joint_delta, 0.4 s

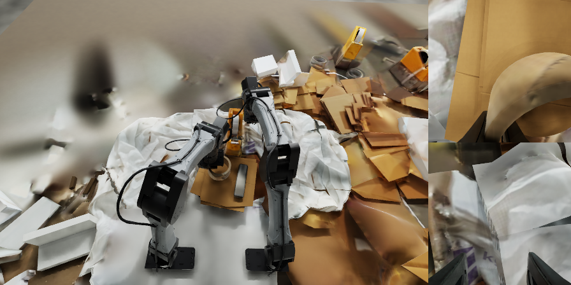R joints 10 136 135 -72 23 10, 527 -165 166, 34 -34 -88, -13 -94 32, 47. L joints -25 104 83 -66 -2 -25, 315 48 125, 6 1 -100, -1 -100 -1, 12. Camera -93 41 916, 55 -1 -83, 2 -100 2

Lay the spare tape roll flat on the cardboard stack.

R500500501499500500499 L499508490514498499493
